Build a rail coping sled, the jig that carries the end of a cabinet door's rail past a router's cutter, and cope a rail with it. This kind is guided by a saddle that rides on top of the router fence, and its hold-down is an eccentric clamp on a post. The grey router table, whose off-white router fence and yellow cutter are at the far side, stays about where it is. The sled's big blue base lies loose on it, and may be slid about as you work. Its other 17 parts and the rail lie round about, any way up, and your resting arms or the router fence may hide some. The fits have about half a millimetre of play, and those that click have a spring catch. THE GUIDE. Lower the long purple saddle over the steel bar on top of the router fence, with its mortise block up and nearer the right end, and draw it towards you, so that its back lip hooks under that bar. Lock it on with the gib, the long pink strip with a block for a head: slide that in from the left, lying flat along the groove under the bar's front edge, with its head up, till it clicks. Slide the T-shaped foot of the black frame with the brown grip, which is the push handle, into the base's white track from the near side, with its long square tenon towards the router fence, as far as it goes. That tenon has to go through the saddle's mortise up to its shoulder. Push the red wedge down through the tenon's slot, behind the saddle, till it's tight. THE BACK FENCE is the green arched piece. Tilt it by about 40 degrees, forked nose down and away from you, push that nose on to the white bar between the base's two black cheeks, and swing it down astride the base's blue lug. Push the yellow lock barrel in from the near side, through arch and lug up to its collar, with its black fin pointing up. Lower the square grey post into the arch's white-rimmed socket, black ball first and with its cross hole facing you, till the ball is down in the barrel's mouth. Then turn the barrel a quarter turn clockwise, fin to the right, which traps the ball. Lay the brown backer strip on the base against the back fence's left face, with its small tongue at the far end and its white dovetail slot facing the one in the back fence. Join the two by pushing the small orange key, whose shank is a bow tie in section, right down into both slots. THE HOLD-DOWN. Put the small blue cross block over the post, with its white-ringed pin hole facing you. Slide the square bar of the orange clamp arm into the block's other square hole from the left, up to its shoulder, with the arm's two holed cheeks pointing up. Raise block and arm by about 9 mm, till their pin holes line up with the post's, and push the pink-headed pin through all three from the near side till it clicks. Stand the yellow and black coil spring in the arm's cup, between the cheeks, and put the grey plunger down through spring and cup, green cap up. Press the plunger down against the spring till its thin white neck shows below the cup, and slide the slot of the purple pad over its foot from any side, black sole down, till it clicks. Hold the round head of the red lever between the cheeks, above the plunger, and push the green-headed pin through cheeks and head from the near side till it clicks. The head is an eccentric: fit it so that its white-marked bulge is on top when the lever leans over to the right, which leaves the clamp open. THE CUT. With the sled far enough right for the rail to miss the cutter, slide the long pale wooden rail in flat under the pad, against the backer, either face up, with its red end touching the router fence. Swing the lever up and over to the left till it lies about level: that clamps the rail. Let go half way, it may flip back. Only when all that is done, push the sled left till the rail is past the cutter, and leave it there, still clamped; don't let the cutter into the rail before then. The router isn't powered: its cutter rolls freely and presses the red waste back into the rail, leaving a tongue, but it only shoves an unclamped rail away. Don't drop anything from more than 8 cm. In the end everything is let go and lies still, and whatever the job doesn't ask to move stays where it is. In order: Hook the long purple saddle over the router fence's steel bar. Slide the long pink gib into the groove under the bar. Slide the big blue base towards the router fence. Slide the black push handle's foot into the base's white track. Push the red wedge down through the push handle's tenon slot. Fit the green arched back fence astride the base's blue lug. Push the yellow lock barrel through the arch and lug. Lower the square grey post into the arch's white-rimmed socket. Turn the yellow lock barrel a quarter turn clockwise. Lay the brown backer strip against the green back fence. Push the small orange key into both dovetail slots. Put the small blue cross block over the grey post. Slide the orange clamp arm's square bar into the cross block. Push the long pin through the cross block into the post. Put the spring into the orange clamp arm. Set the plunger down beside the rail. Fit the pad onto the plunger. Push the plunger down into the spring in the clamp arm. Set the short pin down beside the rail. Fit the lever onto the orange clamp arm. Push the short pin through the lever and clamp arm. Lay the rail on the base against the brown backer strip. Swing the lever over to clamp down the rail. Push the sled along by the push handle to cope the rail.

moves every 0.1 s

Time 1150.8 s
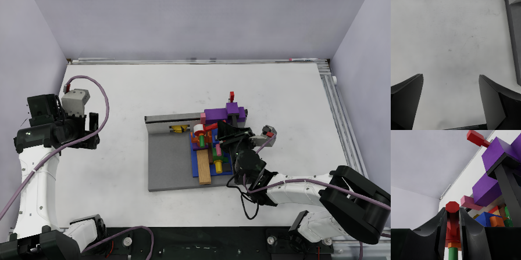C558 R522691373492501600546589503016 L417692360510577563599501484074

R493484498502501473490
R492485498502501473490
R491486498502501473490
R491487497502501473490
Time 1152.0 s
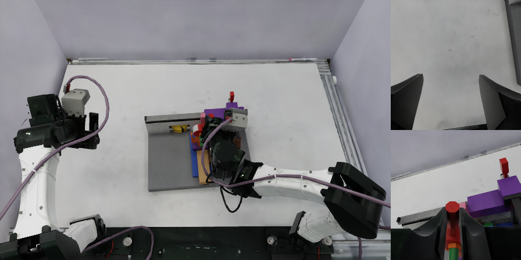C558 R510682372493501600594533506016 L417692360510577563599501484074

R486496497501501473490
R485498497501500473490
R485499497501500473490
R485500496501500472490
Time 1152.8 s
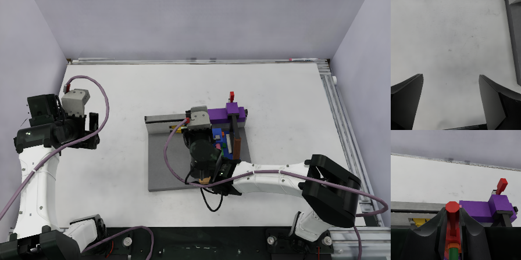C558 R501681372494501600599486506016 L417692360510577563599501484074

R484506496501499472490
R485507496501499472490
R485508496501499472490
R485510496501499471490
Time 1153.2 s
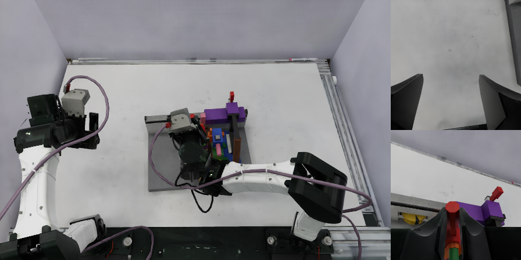C558 R497682372494501600593463506016 L417692360510577563599501484074

R485511496501499471490
R485513496501499471490
R486515496500499471490
R487517496500499471490
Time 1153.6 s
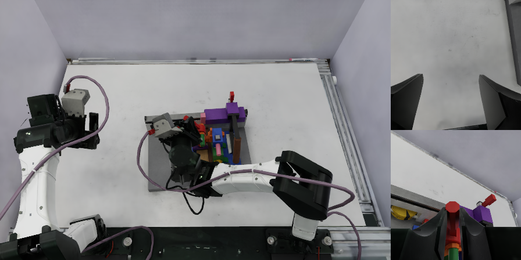C558 R493684371494500600581441505016 L417692360510577563599501484074

R488517496500499471490
R488519496500499471490
R488520496500499470490
R489521496500499470490
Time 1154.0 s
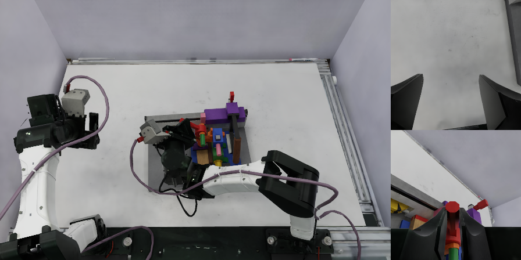C558 R490687371495500600564423504016 L417692360510577563599501484074

R490521496500499470490
R491521496500499472490
R492520496500499475490
R494519496500499478490
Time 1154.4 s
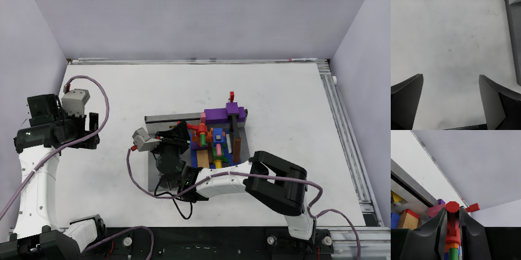C558 R488691371494501600545411503016 L417692360510577563599501484074

R495518497500499480490
R496518497500500481490
R496518497500500481490
R496516497500500485490
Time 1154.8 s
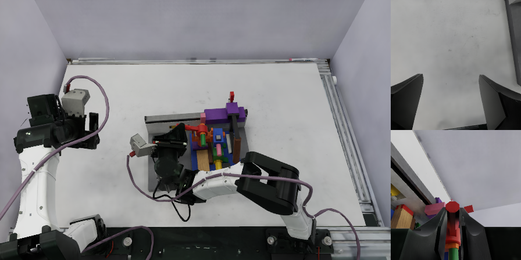C558 R487694371494500600530405502016 L417692360510577563599501484074

R497513497499500489490
R498510497499499493490
R498509497499499496490
R498509497499499496490
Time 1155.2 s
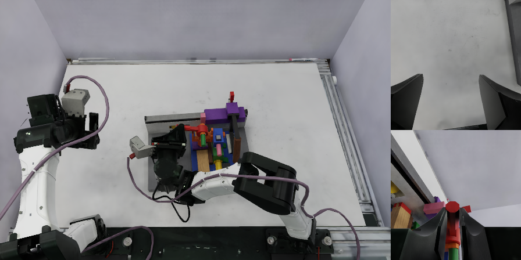C558 R487695371494500600526403502016 L417692360510577563599501484074

R498509497499499496490
R498509496499499497490
R498508496499499497490
R498508496499499497490
R498509497499499497490
R498508497499499497490
R498509497499499497490
R498509497499499497490
R498509497499499497490
R498508497499499497490
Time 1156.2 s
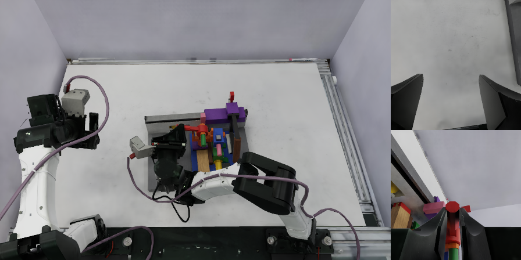C558 R487695371495500600525403501016 L417692360510577563599501484074

R498509496499499497490
R498508497499499497490
R499508498499499497490
R499508498
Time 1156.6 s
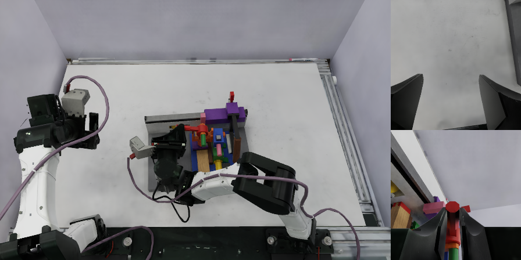C558 R487695371495500600524403501016 L417692360510577563599501484074

R499508498
R499508498
R499508498
R499508498
R499507498
R499507498
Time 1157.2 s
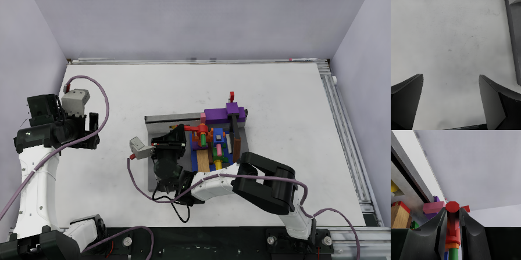C558 R487695371495500600523403501016 L417692360510577563599501484074

R499506498
R499507498
R499506499499500496490
R499505500500500492490
R498508500500500488490
R498509500501500486490
R498509500501500486490
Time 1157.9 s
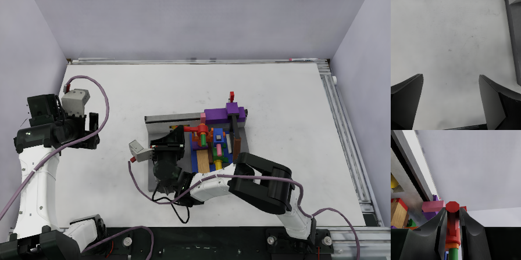C558 R486697371495500600512401501016 L417692360510577563599501484074

R499509500501500486490
R499509500501500486490
R500509500501500486490
R500510500501500486490
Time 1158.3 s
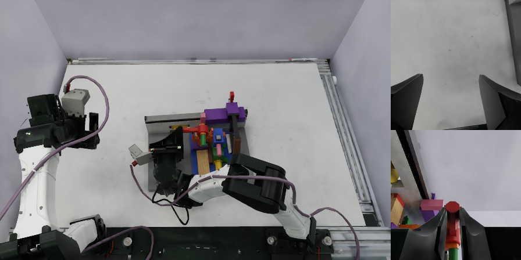C558 R486700371495500600500400500016 L417692360510577563599501484074

R500510500500500486490
R501511499500499485490
R501511499500499484490
R502511499500499483490
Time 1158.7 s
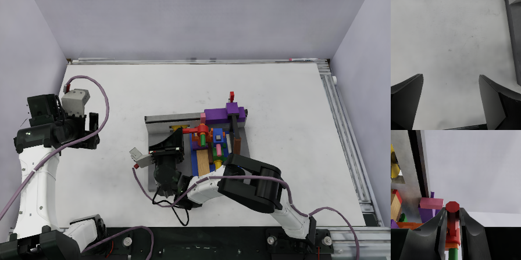C558 R486702371496500600489401499016 L417692360510577563599501484074

R503512499500499482490
R503513499500499481490
R504513500500499481490
R503510500500499484490
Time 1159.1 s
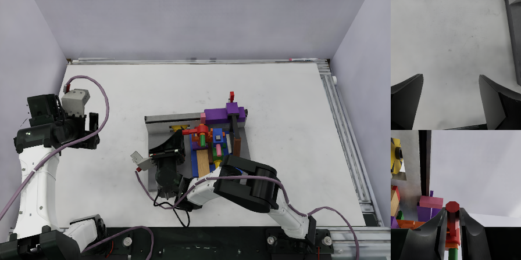C558 R486704370495499600481402498016 L417692360510577563599501484074

R503510499499499486490
R503509499499499487490
R503509499498499487490
R503509499498499487490
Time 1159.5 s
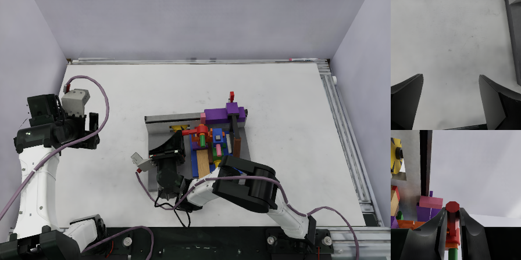C558 R486704370495498600479402497015 L417692360510577563599501484074

R503509500498500487490
R503509500498500487490
R503509500498500487490
R503509500498500487490
R503509500498500487490
R503508500498500488490
R503507500498500489490
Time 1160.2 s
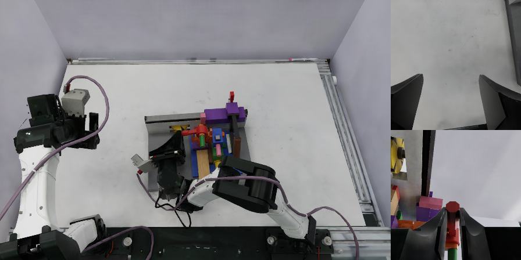C558 R486704370493499600476403497015 L417692360510577563599501484074

R504506500498501491490
R504506501498501491490
R504506501499502492490
R504505501499502492490
R504505501499502492490
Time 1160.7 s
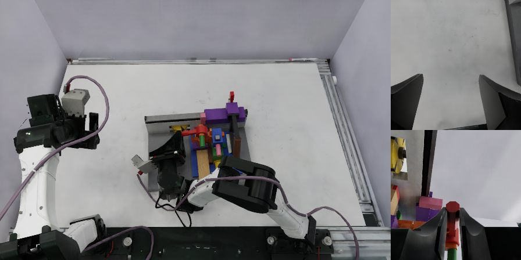C558 R486705370493499600475403497016 L417692360510577563599501484074

R504505501498502492490
R504505501498502492490
R504505501498502492490
R504505501499502493490
R504505501499502493490
R504504501499502494490
R504505501499502493490
R504505501499502493490
R504505501499502493514
R504505501499502493513
R504505501499502494511
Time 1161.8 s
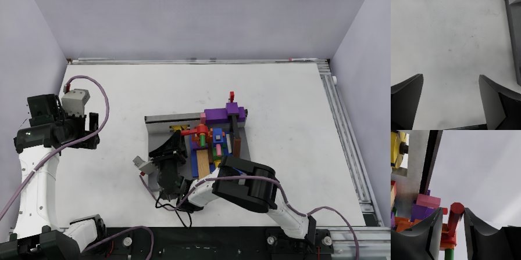C558 R486705370493500600465406498028 L417692360510577563599501484074

R503504500
R503503500499501506500
R503503500499501508500
R503503500500501508500
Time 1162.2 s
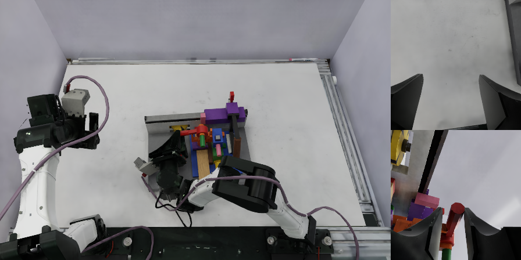C558 R486706370493501600460408498028 L417692360510577563599501484074

R505501492500500510500
R506500485500500511500
R506500484500500511500
R509499482500502512500
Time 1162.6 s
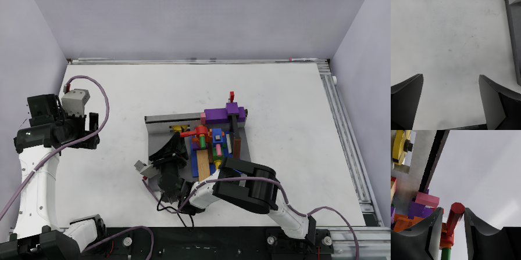C558 R486706368491501600459409497028 L417692360510577563599501484074

R510498482500503513500
R511498481500503513500
R511498483500504513500
R511498483500504513500
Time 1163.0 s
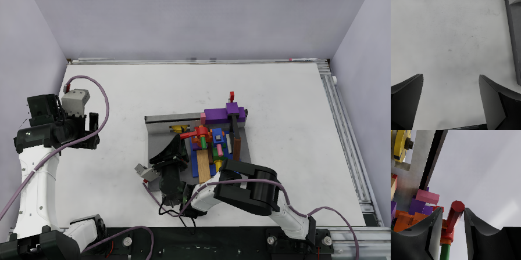C558 R486706366490501599460408496028 L417692360510577563599501484074

R511498483500505513500
R512497482500504513500
R511496485500505513500
R507489489501503518500
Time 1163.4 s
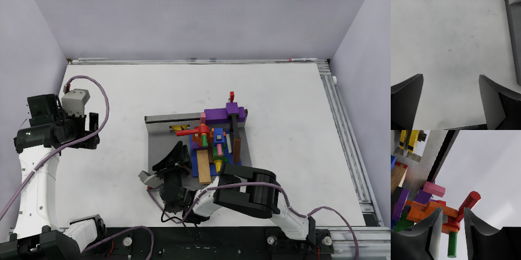C558 R488709362491503600454411498028 L417692360510577563599501484074

R505484491502503520500
R504484493502502521500
R503483493502502521500
R502483495502502522500
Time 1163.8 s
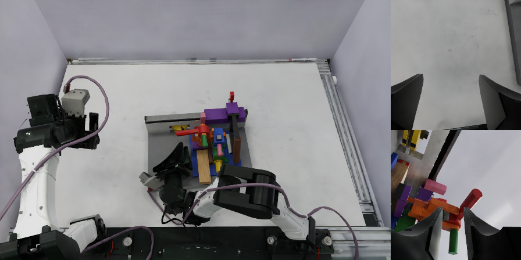C558 R489709361492503600453412499028 L417692360510577563599501484074

R502483496502502522500
R502483496502502522500
R502482496502502522500
R502482496502502521500
R502482496502501521500
R501482496502501522500
R501482496502501522500
R501482496502501522500
R501482496502501522500
R501482496502501522500
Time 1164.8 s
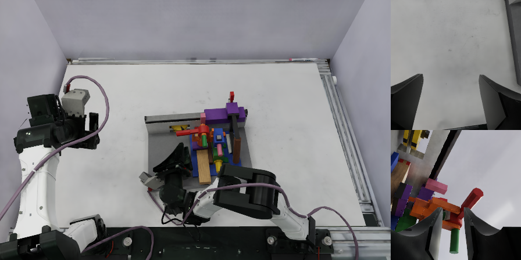C558 R489710360492503600454411499028 L417692360510577563599501484074

R501482496502501521500
R501482497502501518500
R501485499502501515500
R501489500501501512500
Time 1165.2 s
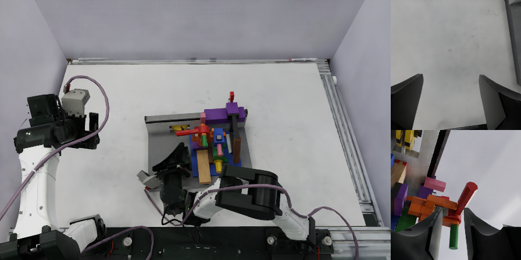C558 R489707360493501600462407499028 L417692360510577563599501484074

R500492500501501510500
R500492500501501509500
R500492501501500509500
R499492500501500509500
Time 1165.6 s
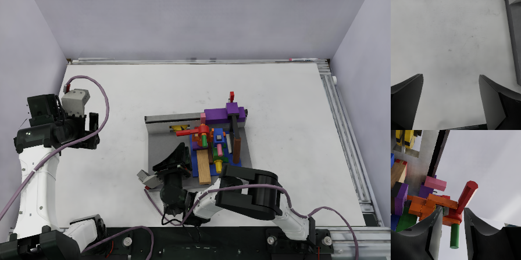C558 R490707360493501600463407499028 L417692360510577563599501484074

R499492500501500509500
R499492500501500509500
R499492500501500509500
R499492501501500509500
R499492501501500508500
R499493501501500506500
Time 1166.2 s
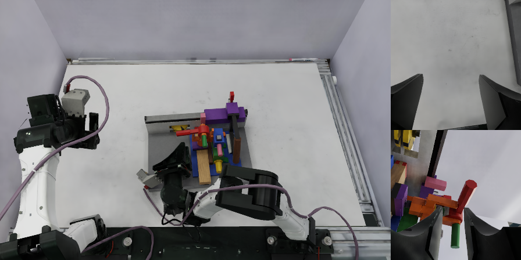C558 R490707359493501600467406499028 L417692360510577563599501484074

R499494500501500505500
R499494500501500504500
R498495501500500503500
R498495501
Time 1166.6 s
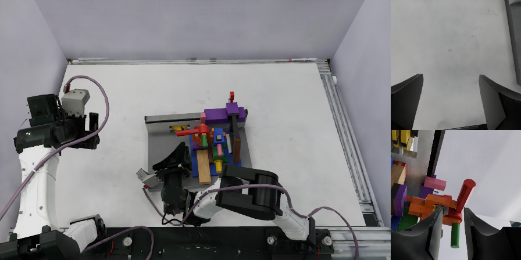C558 R490706359493500600468405498028 L417692360510577563599501484074

R498495501
R498496501
R498497501
R498497501
R498497501
R500488501500499504500
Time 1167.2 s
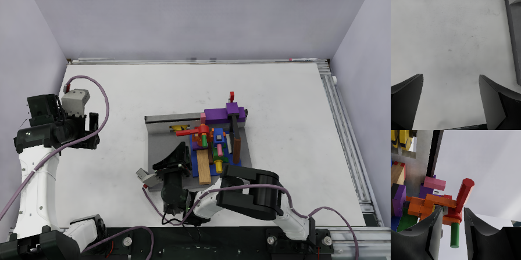C558 R490706359493500600470405498028 L417692360510577563599501484074

R502479501500498508500
R505468502499496513500
R508463503499494517500
R511464504498492519509
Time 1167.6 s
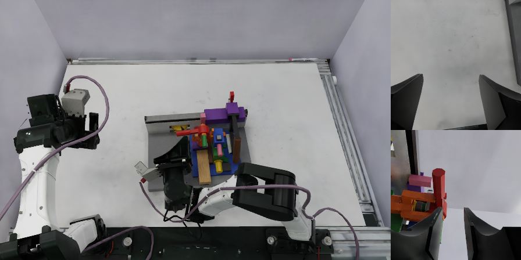C558 R492694359492498600485401497029 L417692360510577563599501484074

R510468505497490520509
R510474506496489520507
R510476508495489521500
R509480508494489521500
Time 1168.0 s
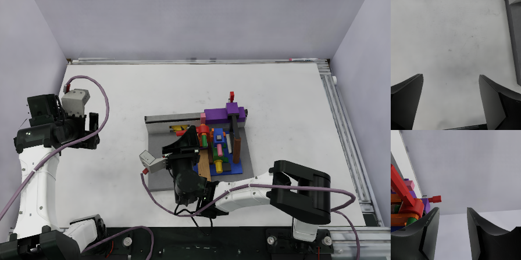C558 R496681359485497599511401499036 L417692360510577563599501484074

R508482508493488520500
R507486507493488520500
R507488507492488520500
R506491506491488520500
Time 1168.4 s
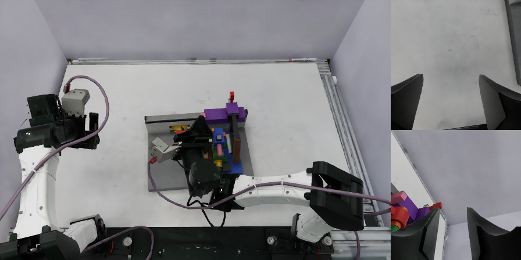C558 R501670361477496597536407505036 L417692360510577563599501484074

R506492506491488520500
R506494506490488519500
R506496506490487519500
R505499506489487519500
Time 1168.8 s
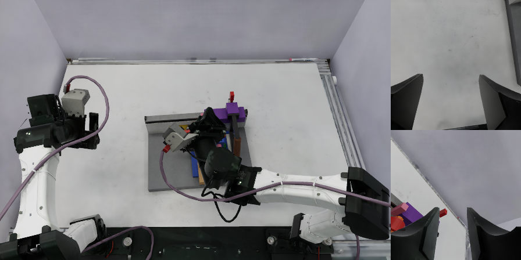C558 R505663362470495595556418514036 L417692360510577563599501484074

R505500505488487519500
R504502505487487519500
R503503504487487519500
R503503504487486520500
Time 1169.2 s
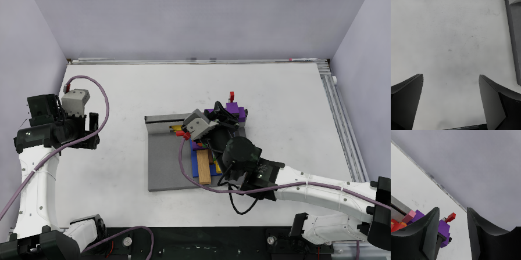C558 R510658363463496593571435526036 L417692360510577563599501484074

R502503504486486520500
R502504504486486520500
R501506503485486520500
R500507502484486520500
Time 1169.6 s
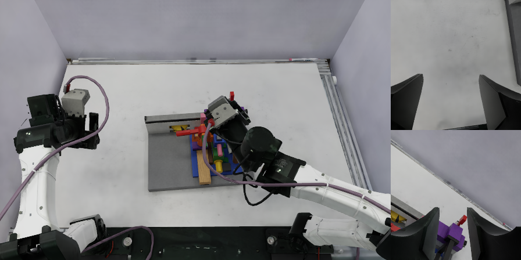C558 R515655365456496590581456538036 L417692360510577563599501484074

R501508502484486520500
R501509502483485520500
R501510501483485521500
R499513501483485519500
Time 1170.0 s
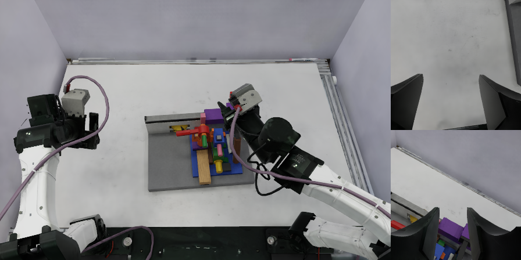C558 R519653367449496586585480549036 L417692360510577563599501484074

R497515499484486517500
R495518499485487514500
R495519499486488512500
R497518500487489511500
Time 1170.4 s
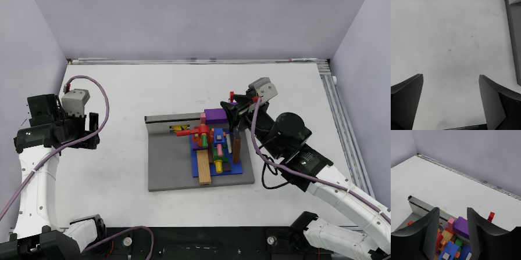C558 R521654367443496582582499557036 L417692360510577563599501484074

R499517500487489511500
R498515500489491509500
R495513499492492505500
R493512499494494502500
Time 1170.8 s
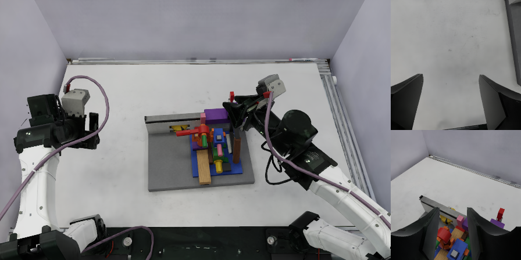C558 R522655367439497579579511561036 L417692360510577563599501484074

R493512500496495500500
R496512502496497499500
R497512502497498499500
R498512503497498498500
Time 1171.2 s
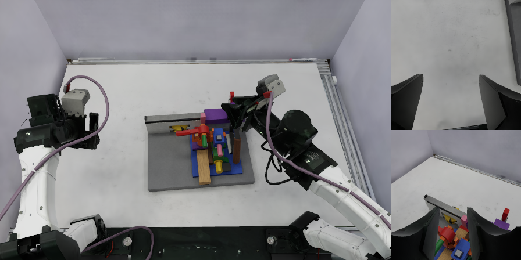C558 R521655366438497578577513562036 L417692360510577563599501484074

R498512503497499498500
R498511503497499498500
R498511504497499498500
R498511504498499498500
R498510504498499498500
R498510504498499498500
R498510504498499498500
R498510504498499498500
R498510504
R498510504
R498510503
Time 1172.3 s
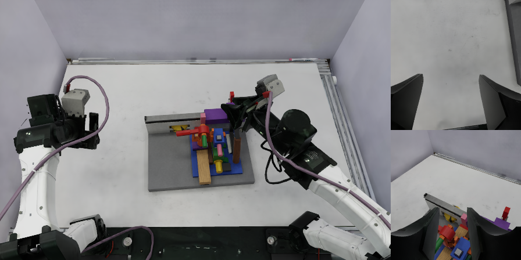C558 R521657367437498578577513562036 L417692360510577563599501484074

R498507502
R499503501
hold
R504502501496497506500
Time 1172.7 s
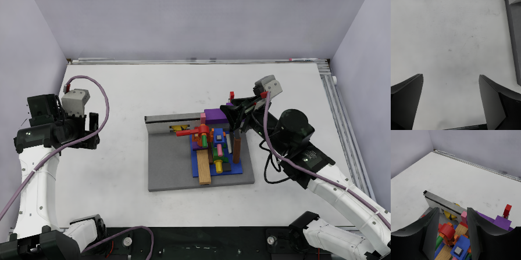C558 R521658367437500577577514563036 L417692360510577563599501484074

R509505503491495511500
R512509503486493516500
R510507500485490520500
R505506497485488522500
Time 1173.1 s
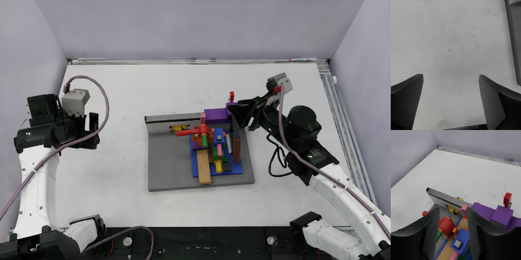C558 R527663370436503576573532561036 L417692360510577563599501484074

R504506496484487522500
R503508496484487522500
R503508496484487521500
R504510496484487521500
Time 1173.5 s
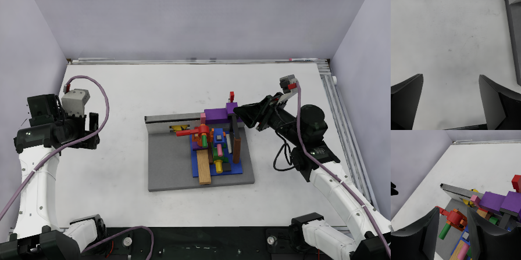C558 R531669371430504571560556557036 L417692360510577563599501484074

R504510496484487521500
R505512496484487520500
R506513496484487520500
R506514496484487519500
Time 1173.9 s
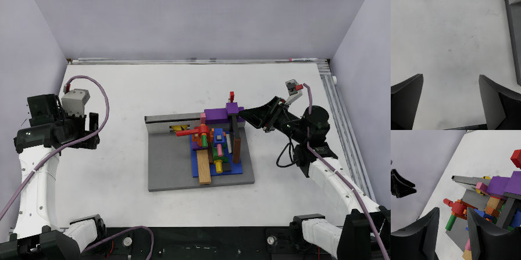C558 R535677372424504565544577547036 L417692360510577563599501484074

R507515497484487518500
R507516497485488517500
R507516496485488516500
R507517496486489515500
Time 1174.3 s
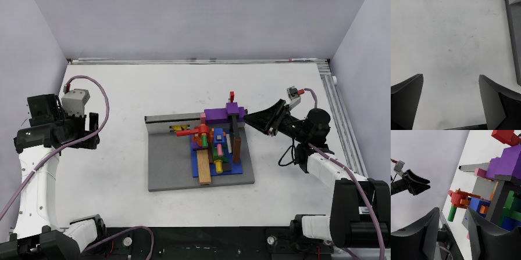C558 R539686373419503558526591531036 L417692360510577563599501484074

R507517496487490514500
R507516497488490513500
R507516497489491511500
R506515497490492510500
